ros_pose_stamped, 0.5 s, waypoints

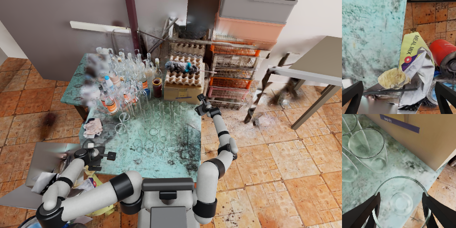R 658 -240 126, 60 37 -71, 52 -85 0, 52. L 241 384 197, 1 -1 -100, -100 2 -1, 89. Camera -185 5 1291, 56 -3 -83, -4 -100 1
right_pose: {position: {x: 0.6577, y: -0.2402, z: 0.1261}, orientation: {x: -0.890, y: -0.250, z: -0.368, w: 0.105}}
right_gripper: {position: 0.0523}
left_pose: {position: {x: 0.2406, y: 0.3839, z: 0.1966}, orientation: {x: 0.698, y: -0.716, z: 0.005, w: 0.000}}
left_gripper: {position: 0.0889}

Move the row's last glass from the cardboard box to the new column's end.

right_pose: {position: {x: 0.4900, y: -0.1744, z: 0.1272}, orientation: {x: -0.783, y: -0.491, z: -0.322, w: 0.205}}
right_gripper: {position: 0.0477}
left_pose: {position: {x: 0.2405, y: 0.3838, z: 0.1963}, orientation: {x: 0.698, y: -0.716, z: 0.005, w: 0.000}}
